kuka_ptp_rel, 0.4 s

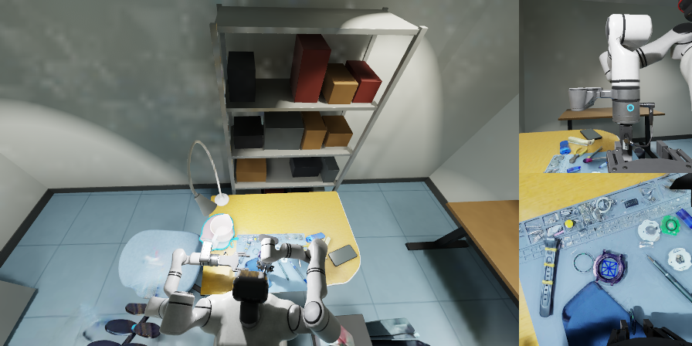R joints 69 100 -124 -105 -109 -106 284, 229 -60 52, 1 -1 -100, -20 -98 0, 26. L joints -3 -104 92 82 59 90 -84, 224 35 172, 0 -100 0, -100 0 0, 54. Camera -66 -17 1199, 64 2 -77, 6 -100 3

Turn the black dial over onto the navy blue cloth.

R: PTP_REL {A1 -1.50, A2 0.17, A3 -0.98, A4 0.26, A5 -1.17, A6 1.21, A7 -1.16}
R: GRIP(16.2)
L: GRIP(53.1)
